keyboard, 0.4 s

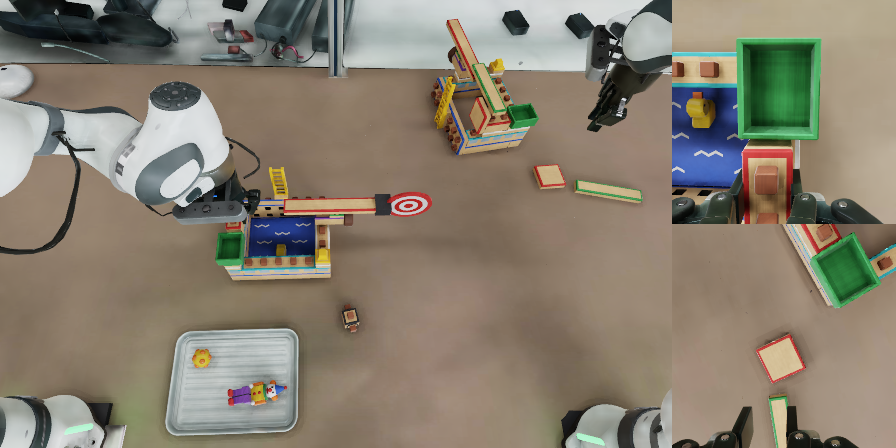R 556 682 597, 0 100 -1, 31 0 95, 28. L -212 788 415, 2 100 -3, -100 2 -4, 32. Camera 904, 0 89 45, 100 -1 0

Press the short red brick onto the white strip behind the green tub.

L> r1 x32
